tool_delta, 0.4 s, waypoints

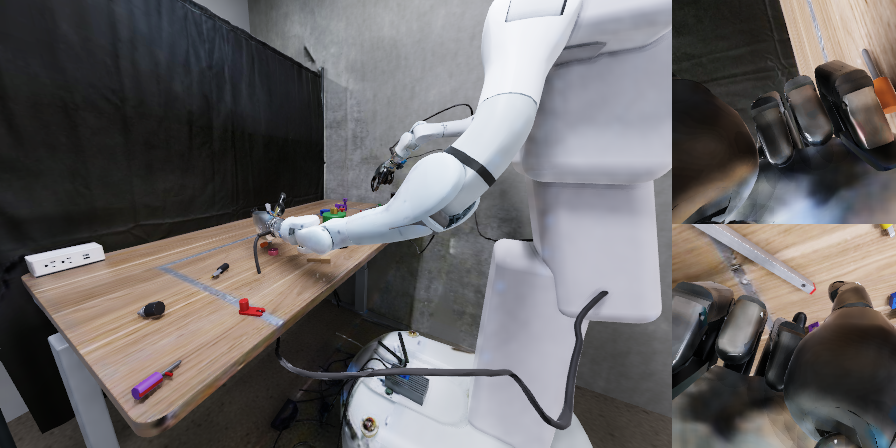R 210 155 1300, -31 92 -22, 11 -20 -97, 33, tips -23 -140 244, -23 -186 246, -5 -142 145, 21 -138 143, 37 -147 131. L -217 151 831, 9 -21 97, -83 52 19, 95, tips -54 114 232, -59 225 229, -20 155 132, 0 156 130, 15 166 116. Camera 294, 0 26 97, 100 0 0

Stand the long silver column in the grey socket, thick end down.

R602458511518556499501
